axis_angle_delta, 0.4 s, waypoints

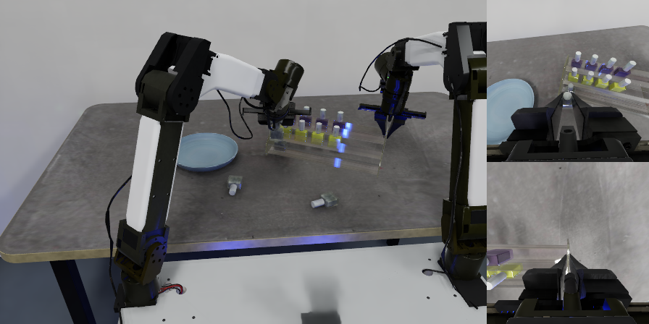R 417 -314 79, 17 -8 -98, -46 -89 0, 4. L 425 -9 132, 74 -16 -66, -21 -98 1, 15. Camera -478 156 581, 84 -7 -53, -9 -100 -1

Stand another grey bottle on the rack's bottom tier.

right position: 0.0 0.0 0.0; rotation: -0.27 -0.65 0.71 0.2; gripper: 0.0
left position: 1.7 -5.5 -1.3; rotation: -0.06 -0.19 -0.98 12.8; gripper: 0.0
